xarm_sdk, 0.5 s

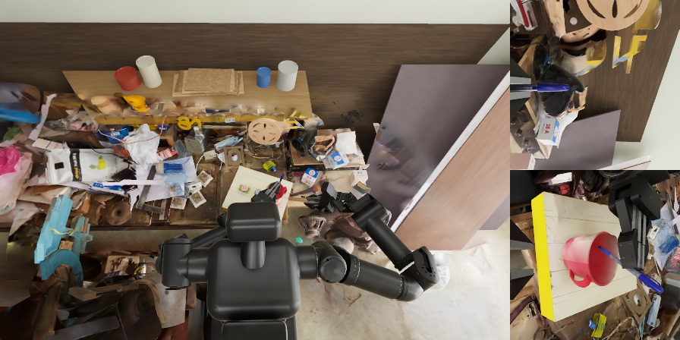R 324 -269 163, 31 70 -64, 91 -41 -1, 20. L 394 -124 196, 77 -63 7, -64 -77 2, 7. Camera -149 12 1321, 49 -3 -87, -2 -100 2
right.set_servo_cartesian([323.6, -268.5, 163.3, -179.5, -50.3, 65.6])
right.set_gripper_position(161)
left.set_servo_cartesian([394.0, -124.4, 195.5, 14.8, -85.6, 125.7])
left.set_gripper_position(56)

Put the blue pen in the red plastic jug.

right.set_gripper_position(158)
left.set_servo_cartesian([392.4, -125.6, 165.2, 18.5, -85.7, 121.8])
left.set_gripper_position(0)
